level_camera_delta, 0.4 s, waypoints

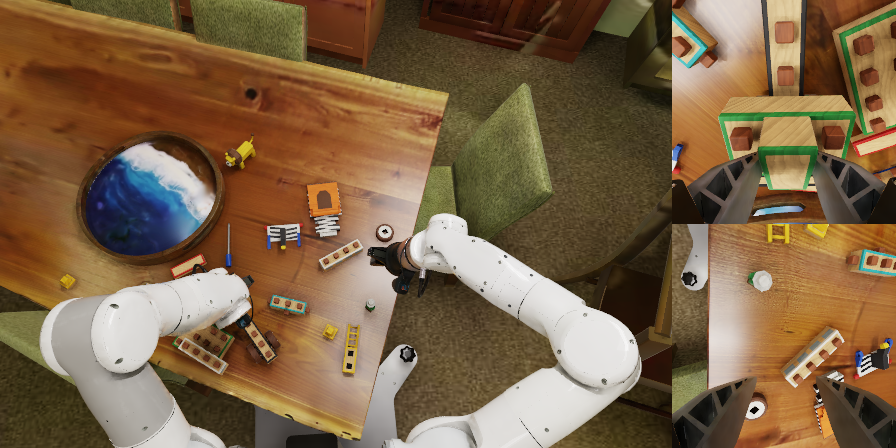R 106 1114 385, -33 93 17, -93 -36 13, 44. L -285 1168 324, -18 95 27, -80 2 -61, 31. Camera 1285, -1 91 41, 100 1 0

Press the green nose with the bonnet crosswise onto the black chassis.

R500500500500500500501 L502503498499500500487
